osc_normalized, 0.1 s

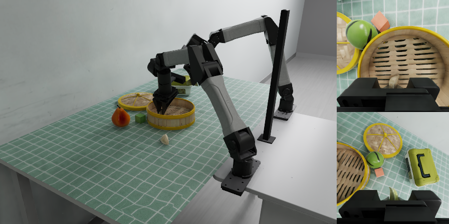R 415 -143 119, 57 1 -82, 35 -91 23, 23. L 448 109 45, 11 -27 -96, -99 2 -12, 19. Camera -237 1135 594, 49 -77 -41, -85 -53 0

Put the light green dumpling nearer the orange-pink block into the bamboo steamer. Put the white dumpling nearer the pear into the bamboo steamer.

[0.000, 0.000, 0.000, 0.000, 0.000, 0.000, 1.00, -0.003, -0.001, -0.001, 0.000, 0.000, 0.000, 1.00]
